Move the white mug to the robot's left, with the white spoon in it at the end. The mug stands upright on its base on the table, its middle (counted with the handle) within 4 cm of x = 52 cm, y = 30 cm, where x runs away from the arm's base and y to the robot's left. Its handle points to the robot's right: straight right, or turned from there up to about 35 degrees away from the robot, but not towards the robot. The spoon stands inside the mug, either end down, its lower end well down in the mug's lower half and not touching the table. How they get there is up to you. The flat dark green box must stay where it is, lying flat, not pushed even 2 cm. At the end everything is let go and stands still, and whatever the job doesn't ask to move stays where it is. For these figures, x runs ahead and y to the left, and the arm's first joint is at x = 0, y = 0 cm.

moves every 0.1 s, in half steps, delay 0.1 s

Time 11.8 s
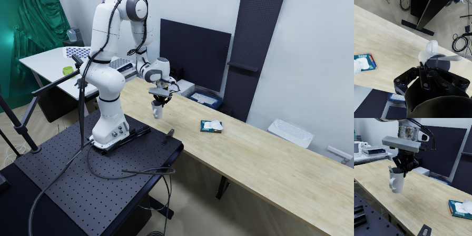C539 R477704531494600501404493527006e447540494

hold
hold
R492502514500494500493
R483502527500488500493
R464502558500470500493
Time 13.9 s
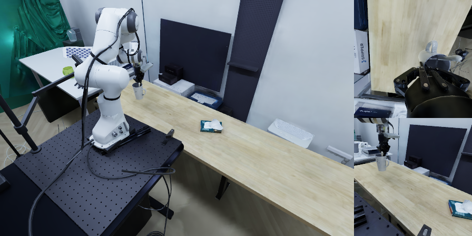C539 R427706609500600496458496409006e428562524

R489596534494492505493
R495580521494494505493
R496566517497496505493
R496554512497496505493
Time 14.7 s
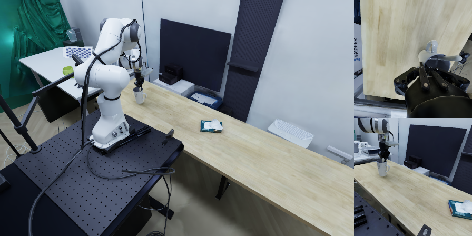C539 R426719614499600495461495408006e428575530

R495532507498496503493
R495532507497496505493
R495532507497496505493
R495530507
R495524507
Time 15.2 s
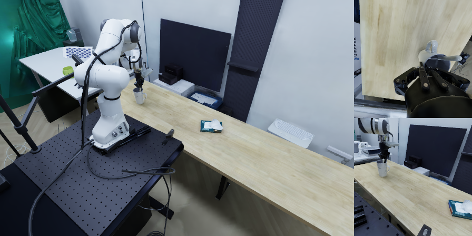C539 R426722614499600494463494407006e428576531

R495512504
R493508500
R492508497
R492508497502502504530
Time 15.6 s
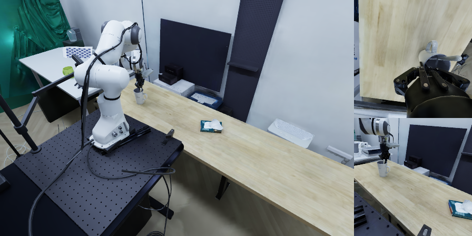C539 R426722615499600493464493407006e429578532

R492508497502502504530
R492508497502502504530
R495504497500502503519
R498498499500502503507
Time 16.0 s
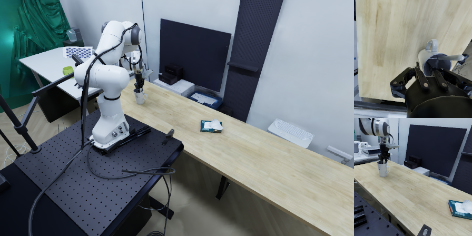C539 R425724614498600493463493407032e429579532

R502492501
R502492501
R503492500
R501494498
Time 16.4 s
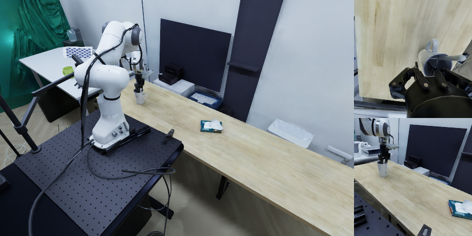C539 R425724615497600494463493407036e429579532

R500494497
R500494497
R500494497
R501482498
R501470498
R501444498
R502424494
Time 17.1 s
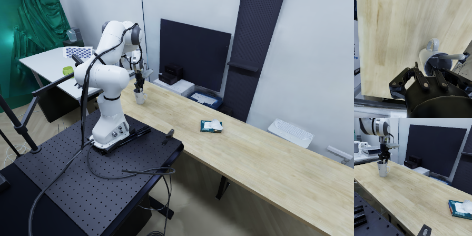C539 R425721617497600495463494407036e429577531

R502398490
R503382485
R504384481
R503394478
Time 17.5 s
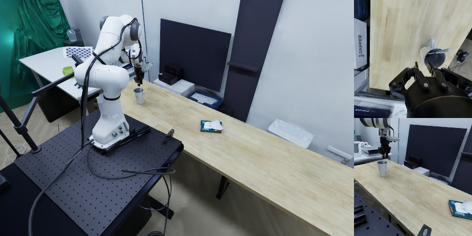C539 R425706619497600496463495407036e429570528

R501422474
R501446474
R501474474
R502492477
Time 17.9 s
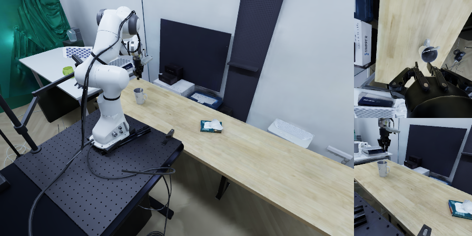C539 R426695619497600495463495407036e429563524

R500502478
R502504480
R501502481
R501500484
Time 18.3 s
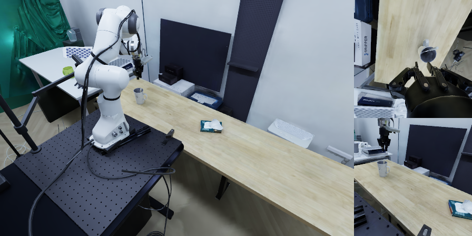C539 R426695618497600495463494407036e429562524

R502498487
R501496491
R500496493
R500496497
